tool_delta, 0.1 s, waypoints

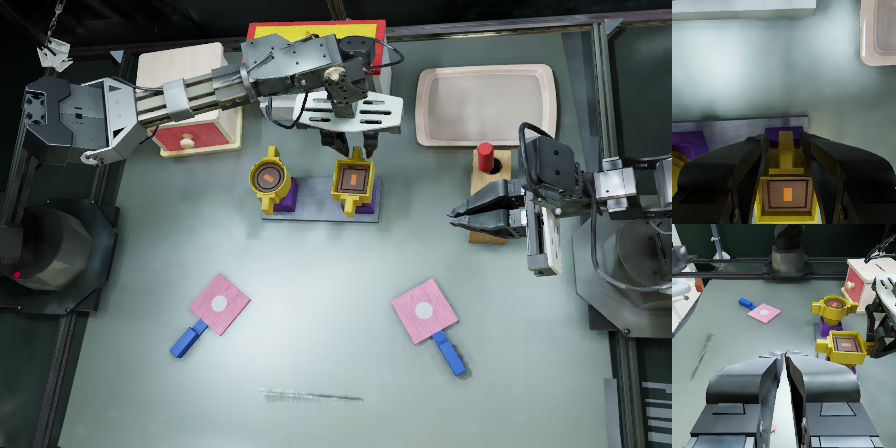R 26 633 235, -94 34 5, 6 1 100, 0. L -111 769 406, 0 100 0, 99 0 -15, 26. Camera 854, -17 92 35, 98 18 0

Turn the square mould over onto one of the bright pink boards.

R500500500499500501500 L500500502500500501474
